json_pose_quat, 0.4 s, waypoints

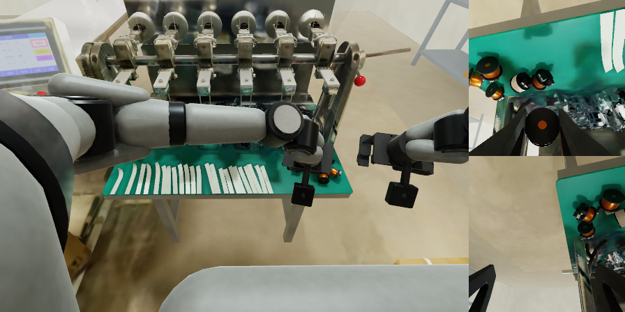R 430 -277 134, 49 -12 -86, 23 97 0, 89. L 457 -106 99, 49 -12 -86, 24 97 0, 29. Base. Camera 62 61 534, 70 1 -71, 0 -100 -1
{"right": {"position": [0.430, -0.277, 0.134], "rotation": [0.259, 0.112, 0.959, -0.032], "gripper": 0.089}, "left": {"position": [0.457, -0.106, 0.099], "rotation": [0.259, 0.115, 0.958, -0.031], "gripper": 0.029}, "base": [0.000, 0.000, 0.000]}

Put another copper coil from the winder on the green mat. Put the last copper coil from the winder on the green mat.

{"right": {"position": [0.426, -0.301, 0.148], "rotation": [0.258, 0.114, 0.959, -0.032], "gripper": 0.090}, "left": {"position": [0.457, -0.120, 0.091], "rotation": [0.261, 0.117, 0.958, -0.034], "gripper": 0.000}}
